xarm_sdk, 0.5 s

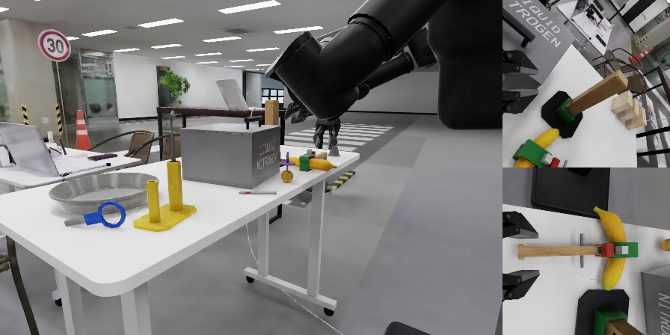R 422 -260 62, -4 50 -87, 100 10 1, 42. L 407 21 186, 83 -24 -50, -50 -72 -49, 19. Camera -48 826 240, 59 -78 -23, -80 -60 0
right.set_servo_cartesian([422.4, -259.8, 62.5, 179.5, -29.9, 95.8])
right.set_gripper_position(332)
left.set_servo_cartesian([407.1, 21.3, 186.2, -135.7, -45.9, -69.6])
left.set_gripper_position(154)

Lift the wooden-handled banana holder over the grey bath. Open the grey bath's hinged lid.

right.set_servo_cartesian([422.1, -260.3, 62.5, 179.4, -29.9, 95.8])
right.set_gripper_position(333)
left.set_servo_cartesian([436.3, 117.6, 214.1, -136.1, -23.5, -91.3])
left.set_gripper_position(148)
